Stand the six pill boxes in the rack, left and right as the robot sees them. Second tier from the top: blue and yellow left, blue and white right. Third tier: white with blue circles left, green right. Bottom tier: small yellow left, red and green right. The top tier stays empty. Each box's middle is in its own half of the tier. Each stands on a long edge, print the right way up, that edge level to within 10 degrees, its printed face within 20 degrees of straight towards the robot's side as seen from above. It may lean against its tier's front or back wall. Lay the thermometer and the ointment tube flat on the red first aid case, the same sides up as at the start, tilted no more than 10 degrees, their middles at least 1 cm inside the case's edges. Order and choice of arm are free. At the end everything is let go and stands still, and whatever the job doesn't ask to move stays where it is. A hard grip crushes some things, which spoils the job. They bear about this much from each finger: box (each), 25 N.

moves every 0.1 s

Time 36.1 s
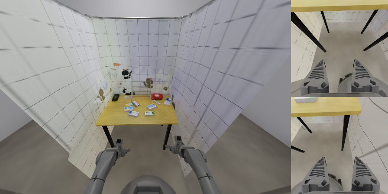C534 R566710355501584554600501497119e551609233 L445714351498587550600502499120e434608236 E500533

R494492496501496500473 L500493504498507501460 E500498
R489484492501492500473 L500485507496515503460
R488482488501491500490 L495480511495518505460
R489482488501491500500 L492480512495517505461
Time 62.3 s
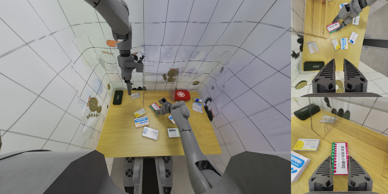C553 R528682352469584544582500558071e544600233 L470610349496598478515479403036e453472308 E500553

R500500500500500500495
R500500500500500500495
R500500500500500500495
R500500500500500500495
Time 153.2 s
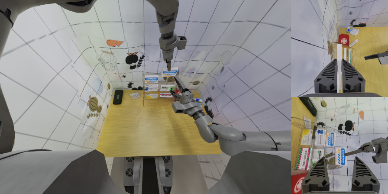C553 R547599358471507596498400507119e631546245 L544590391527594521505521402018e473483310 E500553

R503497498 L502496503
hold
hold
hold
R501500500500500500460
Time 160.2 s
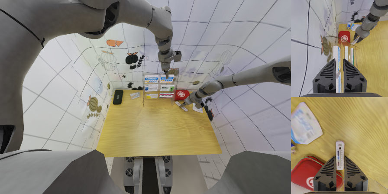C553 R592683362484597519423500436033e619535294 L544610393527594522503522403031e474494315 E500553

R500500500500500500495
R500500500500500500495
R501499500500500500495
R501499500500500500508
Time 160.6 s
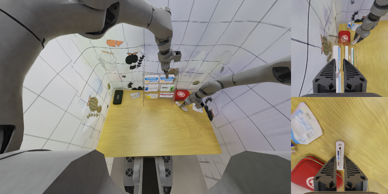C553 R592683362484597519423500436032e619534293 L544610394527594522504522403031e473493315 E500553

R498483499 L497479492
R496466498 L493458484
R497461500 L494451473
R498464503 L497456463
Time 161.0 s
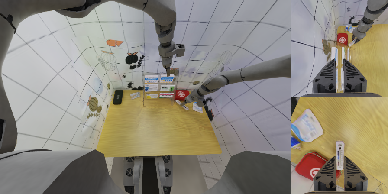C553 R589672361484597518423499437032e622528291 L543597384527594522504522402031e467483312 E500553

R500477502 L498473472
R502487502 L496486487
R503494500 L498493492
R502495500 L500493492
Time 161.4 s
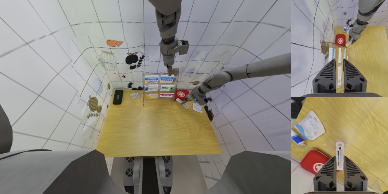C553 R589667361483597519423499437032e623525290 L543591378527594523504522403031e463477310 E500553

R502495499 L500494492
R503496499 L500495493
R503496500 L500495493
R503497500 L500495494
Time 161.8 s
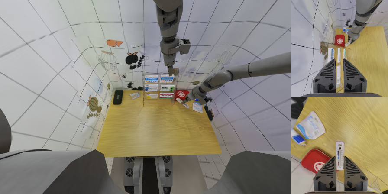C553 R589665361484597519423499437032e623524289 L543589376527594523504522403031e462475309 E500553

R502497499 L499496494
R502497499 L499497495
R503497499 L500497495
R503498499 L500497495
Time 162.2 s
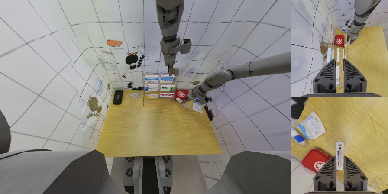C553 R588664361484597519423499437032e623523289 L543588374527594523504522403031e461474308 E500553

R502498499 L500497496
R502498499 L500497496
R503498499 L500497496
R503499499 L500497496
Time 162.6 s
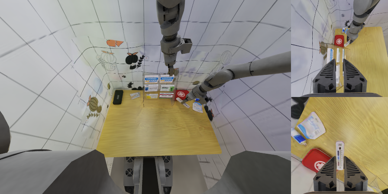C553 R588664361484597519423499437032e623523289 L543587373527594523504522403031e461473308 E500553

R503499499 L500498497
R503498499 L500498497
R503498499 L500498496
R501498500 L500497496
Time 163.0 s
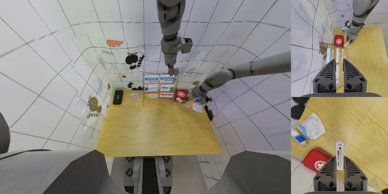C553 R589663361484597519423500437032e623522288 L543586372527594523504522403031e461473307 E500553

R502499500 L500497496
R502498500 L500498496
R502498500 L500498496
R501499499 L500498497
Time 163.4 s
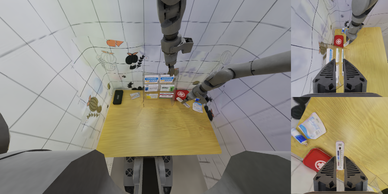C553 R589663361484597519423500437032e624522288 L543586371527594523504522403031e460472307 E500553

L500498498
R502499499 L500499498
R502499500 L500499498
hold
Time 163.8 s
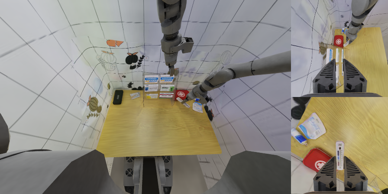C553 R589663361484597519423500437032e623522289 L543585371527594522504522403031e460472307 E500553

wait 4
R500500506500503500500
R499500512500505500500
R497501514499506500500
R497502512499507500500
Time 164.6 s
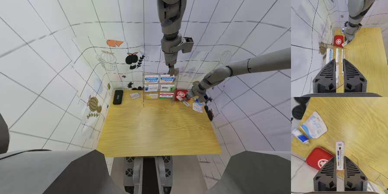C553 R589662366486597520419500442032e622523291 L543585371527594522504522403031e460472307 E500553

R497501512500507500500
R497502511499506501500
R497502512499506501500
R497503513500507500500
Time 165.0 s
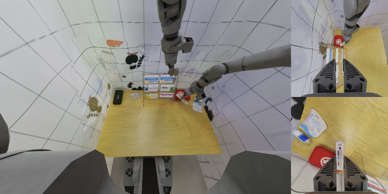C553 R589662372488597522414500450032e619524295 L543585371527594522504522403031e460472307 E500553

R497503513500508500500
R496503512499508501500
R496503512499507501500
R497504512499508500500
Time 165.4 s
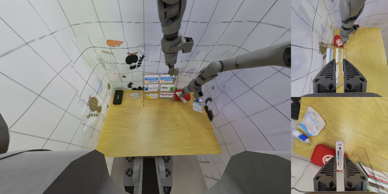C553 R588663378490597523408500460032e616527299 L543585371527594522504522403031e460472307 E500553

R497505512499509500500
R496505512500509500500
R496505512500510500500
R496506511499511501500
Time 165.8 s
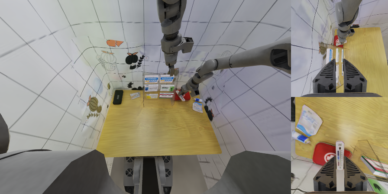C553 R588664384494597524404500473032e612530302 L543585371527594522504522403031e460472307 E500553

R496508511499511501500
R496509511499511500500
R496507506499507500500
R496508505500509501500
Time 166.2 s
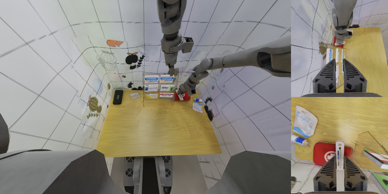C553 R588666388497597524401501484032e609533305 L543585371527594522504522403031e460472307 E500553

R496510508500513501500
R497509507500510500500
R497507504500507500500
R496507504500507501500
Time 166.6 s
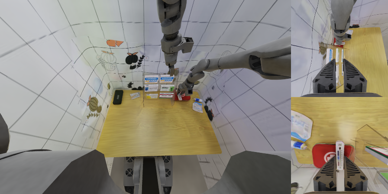C553 R588669390501597523400501499032e606537307 L543585371527594522504522403031e460472307 E500553

R496505504500504501522
R496502502500502501522
R496501501500501501512
R496501500
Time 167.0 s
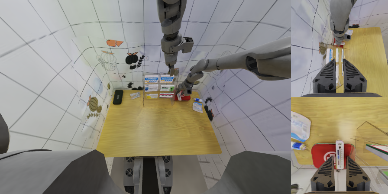C553 R588669391501597524400501502053e605538307 L543585371527594522504522403031e460472307 E500553

R496501500
R496501500
R497500500
R498479489
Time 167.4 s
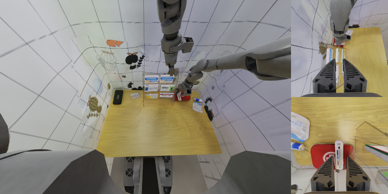C553 R587669389501597523400500502053e605537307 L543585371527594522504522403031e460472307 E500553

R498457479
R501465490
R503484502
R503497501
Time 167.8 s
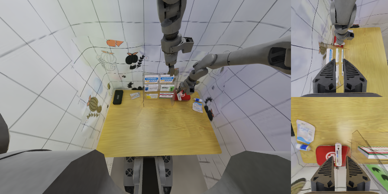C553 R586659385500597523400500502053e612530303 L543585371527594522504522403031e460472307 E500553

R502499500
R502499501
R503499501
R502499501
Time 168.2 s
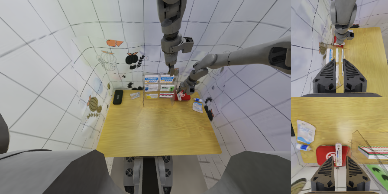C553 R586659385500597523400500502053e612530303 L543585371527594522504522403031e460472307 E500553

hold
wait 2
R500500501501501501500e501500499
R499500505501504502500e501500499
R497499509502508503500e499501500
